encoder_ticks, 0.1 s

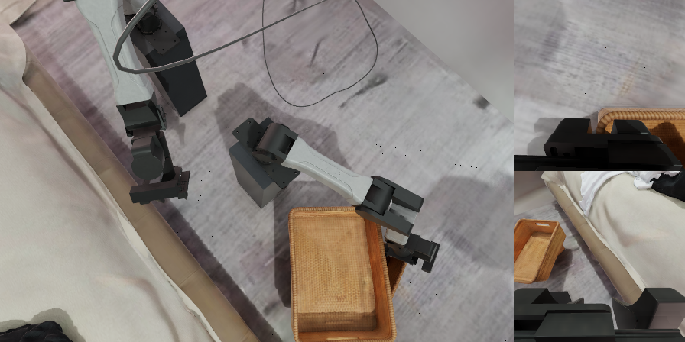R joints 60 119 72 3 2 2, 251 183 435, 38 59 -71, 84 -54 0, 55. L joints 111 188 120 7 4 -2, -169 734 78, -11 49 -87, 93 35 8, 7. Camera 172 411 1252, -15 -17 -97, -75 66 0
2736,3407,2863,2080,2076,2072,55,3309,4191,3419,2133,2095,2024,7

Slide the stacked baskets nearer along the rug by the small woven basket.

2758,3449,2887,2098,2086,2082,54,3302,4126,3256,2196,2098,2008,0
